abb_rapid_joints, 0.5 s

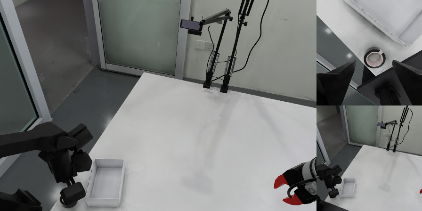R joints -16 66 36 -62 0 20, 141 -39 56, -3 1 -100, -59 -81 1, 73. Camera -195 -447 809, 72 25 -65, 35 -94 3
MoveAbsJ [-15.9,66.4,36.0,-61.7,-0.3,20.0], vmax, fine, tool0;
g_MoveTo 73.0;

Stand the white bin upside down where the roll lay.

MoveAbsJ [-13.2,80.3,50.6,-69.6,1.7,4.1], vmax, fine, tool0;
g_MoveTo 39.8;
